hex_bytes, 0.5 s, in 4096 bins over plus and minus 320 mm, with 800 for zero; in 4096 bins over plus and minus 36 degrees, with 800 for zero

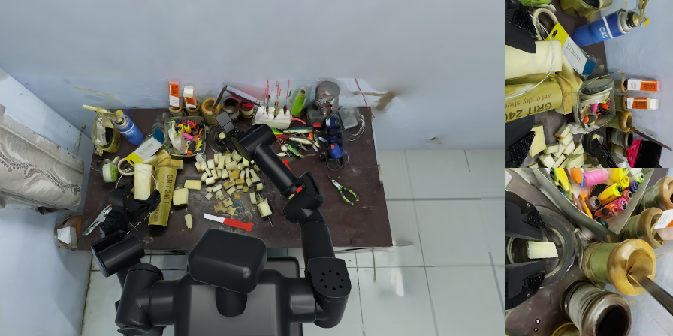R -118 1225 539, -35 81 47, 80 0 60, 31. L -396 1110 291, 16 58 80, 98 2 -21, 82. Camera 1257, 0 95 31, 100 0 0

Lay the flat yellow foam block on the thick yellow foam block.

7E968468CA747E449A5FA800800800800800800000
